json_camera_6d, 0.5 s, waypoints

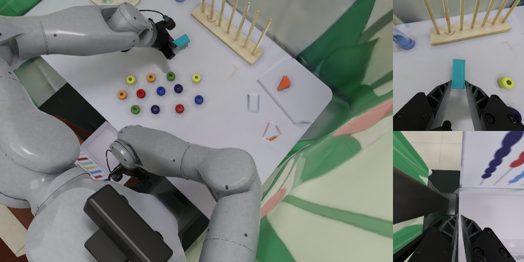R -224 144 991, -23 41 88, -73 -67 12, 3. L -77 -285 968, 43 -10 90, 53 83 -16, 26. Camera 958, 0 -18 -98
{"right": {"position": [-0.224, 0.144, 0.991], "rotation": [-0.642, 0.616, -0.456, -0.732, -0.670, 0.125], "gripper": 0.003}, "left": {"position": [-0.077, -0.285, 0.968], "rotation": [0.730, -0.548, -0.410, 0.534, 0.830, -0.159], "gripper": 0.026}}

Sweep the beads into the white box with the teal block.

{"right": {"position": [-0.224, 0.144, 0.991], "rotation": [-0.643, 0.616, -0.455, -0.731, -0.671, 0.126], "gripper": 0.000}, "left": {"position": [-0.094, -0.252, 0.964], "rotation": [0.869, -0.095, -0.486, 0.008, 0.984, -0.178], "gripper": 0.019}}
